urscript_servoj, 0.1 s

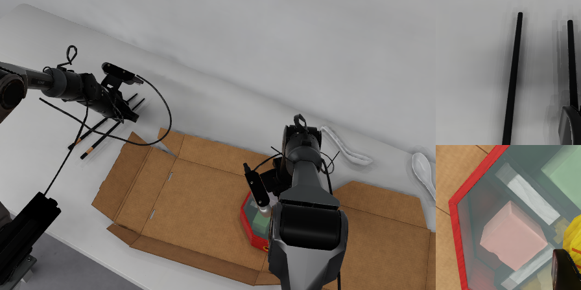R joints 19 111 -77 -1 61 -116, 345 -176 62, -1 0 -100, 70 72 0, 24. L joints 2 111 -58 -23 12 28, 430 291 26, 50 -6 -86, -10 -99 1, 4. Camera -201 -297 984, 54 28 -79, 46 -89 0
servoj([0.3327, 1.9385, -1.3452, -0.0184, 1.0665, -2.0178]) # right
rq_move(194) # right
servoj([0.0383, 1.9303, -1.0042, -0.4098, 0.2045, 0.4903]) # left
rq_move(244) # left

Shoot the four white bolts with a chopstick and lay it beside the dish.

servoj([0.3327, 1.9391, -1.3461, -0.0185, 1.0670, -2.0179]) # right
rq_move(230) # right
servoj([0.0392, 1.8820, -1.0340, -0.3330, 0.2341, 0.4199]) # left
rq_move(255) # left
